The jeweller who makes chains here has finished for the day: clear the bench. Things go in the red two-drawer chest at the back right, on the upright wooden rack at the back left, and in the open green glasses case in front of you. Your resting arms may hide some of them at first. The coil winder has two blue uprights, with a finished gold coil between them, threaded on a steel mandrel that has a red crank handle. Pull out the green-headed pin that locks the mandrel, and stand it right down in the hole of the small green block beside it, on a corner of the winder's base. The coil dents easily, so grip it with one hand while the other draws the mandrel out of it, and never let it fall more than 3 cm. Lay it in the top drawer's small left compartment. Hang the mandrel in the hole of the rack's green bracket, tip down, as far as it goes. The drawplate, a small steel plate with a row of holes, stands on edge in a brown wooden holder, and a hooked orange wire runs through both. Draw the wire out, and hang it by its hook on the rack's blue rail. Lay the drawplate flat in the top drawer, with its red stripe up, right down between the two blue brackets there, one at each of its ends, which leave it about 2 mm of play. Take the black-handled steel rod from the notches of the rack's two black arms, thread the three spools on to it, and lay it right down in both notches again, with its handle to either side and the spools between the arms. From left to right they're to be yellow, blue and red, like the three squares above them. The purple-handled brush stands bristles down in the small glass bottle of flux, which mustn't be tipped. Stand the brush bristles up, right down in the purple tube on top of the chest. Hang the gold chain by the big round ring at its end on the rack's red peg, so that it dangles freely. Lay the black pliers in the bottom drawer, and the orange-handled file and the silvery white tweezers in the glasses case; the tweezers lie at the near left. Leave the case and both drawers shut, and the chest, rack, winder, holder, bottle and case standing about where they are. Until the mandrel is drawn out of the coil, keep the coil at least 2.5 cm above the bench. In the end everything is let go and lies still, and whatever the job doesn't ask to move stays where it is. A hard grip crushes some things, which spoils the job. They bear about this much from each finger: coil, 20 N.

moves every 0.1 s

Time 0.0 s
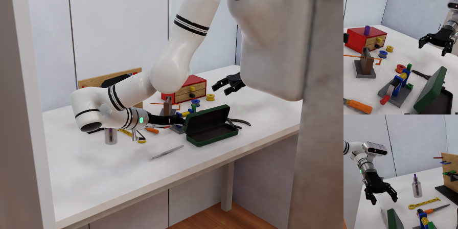C522 R536615579417533455458514589066e613562571 L498623535556541572583469453066e497565468

L499500500e499500499
L498499502501501501500e498499498
L496498504502501503500e496498496
L493496506503502504500e495497494
L492495506503502505500e493496492
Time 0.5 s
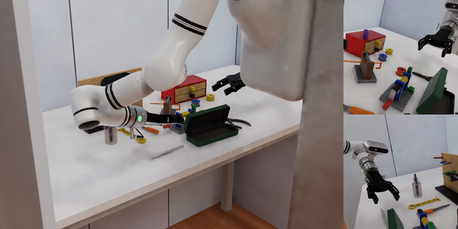C522 R536615579417533455458514589066e613562571 L497622537556541571583474450066e495564467

L492494507503502505500e492495490
L495493507503502504500e491494489
L496494505503501502500e489493488
L498495504502501501500e488492488
L499498502e488491487
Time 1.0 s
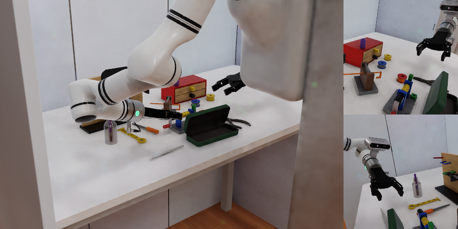C522 R536615579417533455458514589066e613562571 L497620540558540571581480445066e490560462

L501499500500500499500e489491487
L501500497499499498500e489490488
L501503495498498497500e490490488
L500505493497497497500e491490488
L499507491496496497500e493491489
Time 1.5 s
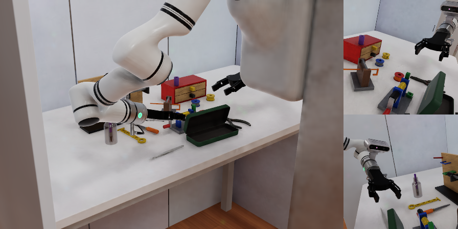C522 R536615579417533455458514589066e613562571 L499621538558540571581474448066e485556456

L499507491496496497500e494492490
L499506492497497497500e495493493
L499505493497497498500e496495495
L498504496e498497496
L499501498e499499498
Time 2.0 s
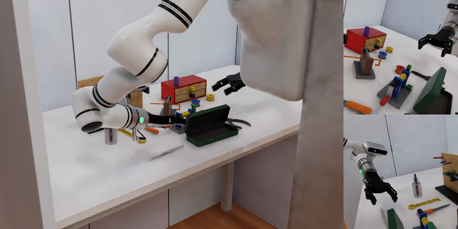C522 R536615579417533455458514589066e613562571 L499623535556541572583469453066e483553453

hold
hold
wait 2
R500500500e501500501
R498498502501499501500e503499502
R497497504502499501500e506497505
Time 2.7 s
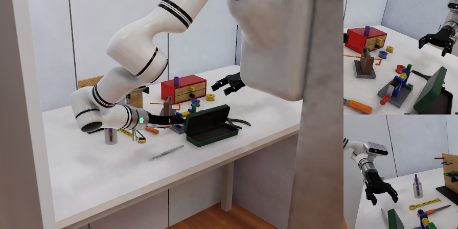C522 R535614579417533455457513589066e614562572 L499623535556541572583469453066e483553453

R496496505503499502500e510496506
R497496504503500502500e512496506
R499497503e514495507
R500498501e514493509
R502500501499500500500e512492510
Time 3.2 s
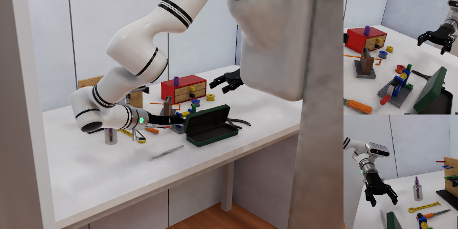C522 R534613579417532455455510589066e620559575 L499623535556541572583469453066e483553453

R504503501498501499500e510492510
R504504501498502498500e510493508
R504504501498502498500e509495505
R504503502e505496503
R502502502e502498502
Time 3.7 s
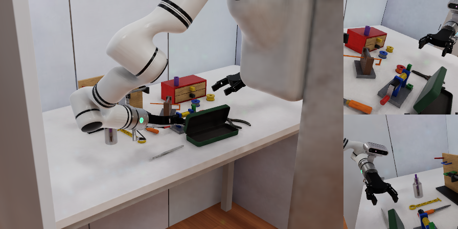C522 R536615579417533455457514589066e624557578 L499623535556541572583469453066e483553453

hold
hold
hold
hold
L496504495498504506460
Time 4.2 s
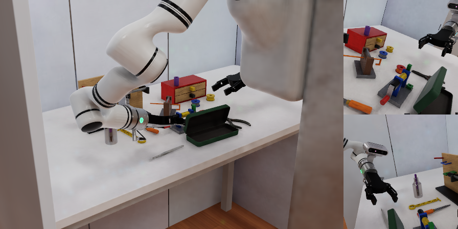C522 R536615579417533455457514589066e624556578 L499623535556541572583469453066e483553453

L492507490495508511460
L489508486494510514467
L489509486494510515486
L488509487494510514495
L488509486494510514500
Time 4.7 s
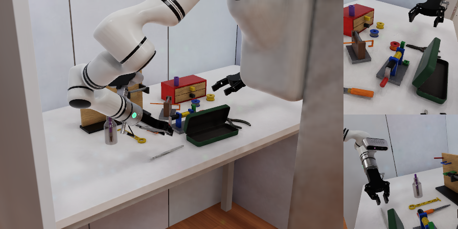C522 R536615579417533455457514589066e624556578 L494628528555561557579484441020e477546449

L488508487494510515500
L488508487494510515500
L491505493497506509500
L492504494497505508500
L493505492497506509500
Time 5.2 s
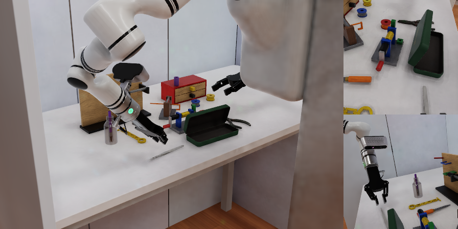C522 R536615579417533455457514589066e624556578 L490631523548575545573493432020e473540448

L492504493497507509500
L494503495498504505500
L495501498499503504500
L496502497498503505500
L496502497498504505500
